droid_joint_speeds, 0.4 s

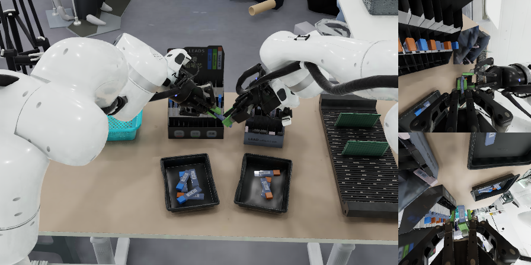R joints 23 18 3 -106 53 131 94, 573 -3 128, -1 67 -75, -98 13 14, 30. L joints -51 16 30 -112 -69 128 20, 579 35 146, 9 -74 -67, 1 -67 74, 6. Camera -405 53 968, 74 2 -68, 3 -100 0

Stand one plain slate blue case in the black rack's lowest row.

[0.00, -0.17, -0.06, -0.06, -0.46, -0.24, -0.16, 0.63, -0.18, -0.10, 0.15, -0.01, 0.80, 0.30, -0.50, 1.00]
